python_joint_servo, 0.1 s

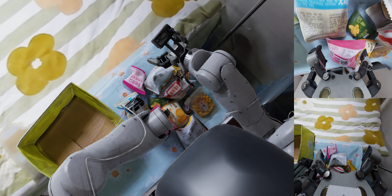R joints -88 -80 92 -127 -77 -4 64, 459 -236 244, 81 14 -57, 16 -99 -1, 121. L joints -4 -99 43 -86 -93 36 11, 287 -76 48, 9 -16 -98, -3 -99 16, 110. Camera 223 29 1179, 14 -12 -98, -66 -75 0
right.servo_j([-1.544, -1.392, 1.609, -2.214, -1.335, -0.063, 1.114])
right.gripper.move(0.121)
left.servo_j([-0.070, -1.721, 0.751, -1.497, -1.622, 0.631, 0.184])
left.gripper.move(0.110)

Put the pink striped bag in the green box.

left.servo_j([-0.068, -1.723, 0.748, -1.502, -1.626, 0.633, 0.194])
left.gripper.move(0.103)
